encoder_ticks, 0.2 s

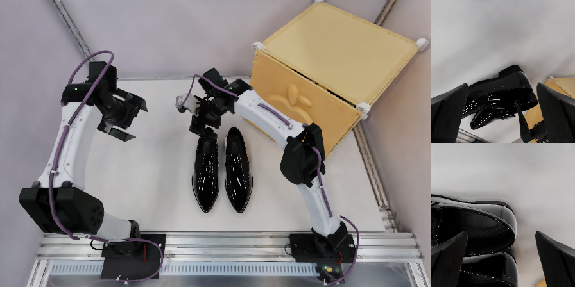R joints 41 131 126 -57 -22 -42, 376 78 134, 8 58 -81, 100 -4 7, 85. L joints 1 86 90 -69 -3 -66, 336 285 229, 42 5 -91, 84 -40 37, 85. Camera -114 16 859, 51 3 -86, 1 -100 -3
2511,3536,3480,1404,1794,1570,85,2054,3032,3072,1266,2012,1298,85

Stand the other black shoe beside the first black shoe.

2533,3355,3263,1498,1848,1614,86,2054,3032,3072,1266,2012,1298,86
